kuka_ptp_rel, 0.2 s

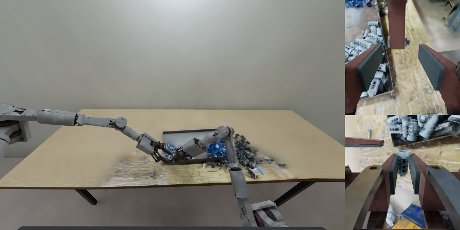R joints 127 -96 -97 -91 40 109 37, 502 -16 85, 9 63 -77, -10 -77 -63, 15. L joints -9 62 28 -100 -143 29 65, 503 22 98, -11 -75 -65, -99 15 0, 48. Torso joints 634. Base. Head 0 36. Camera 109 0 679, 81 0 -59, 0 -100 0

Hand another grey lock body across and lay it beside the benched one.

R: PTP_REL {A1 -0.45, A2 -0.04, A3 0.21, A4 -0.20, A5 0.15, A6 -0.31, A7 0.11}
R: GRIP(0.0)
L: GRIP(49.4)
